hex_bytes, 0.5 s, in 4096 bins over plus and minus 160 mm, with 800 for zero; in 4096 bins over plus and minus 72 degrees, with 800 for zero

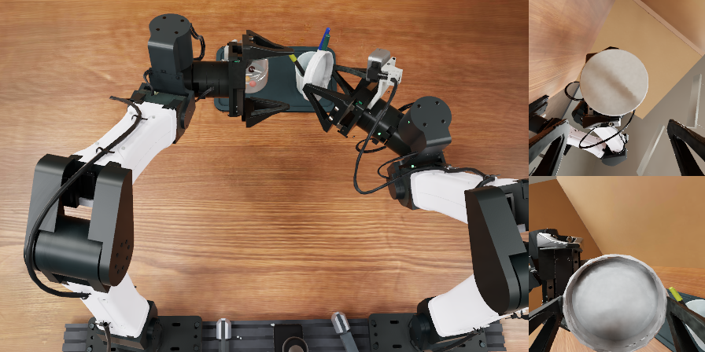R 95 652 390, -79 -4 61, 52 49 70, 84. L 31 630 376, 100 6 3, 4 -84 54, 93. Camera 881, 0 95 32, 100 0 0

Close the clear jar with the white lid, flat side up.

8008008008008008008918B77C298E80D8067DD000
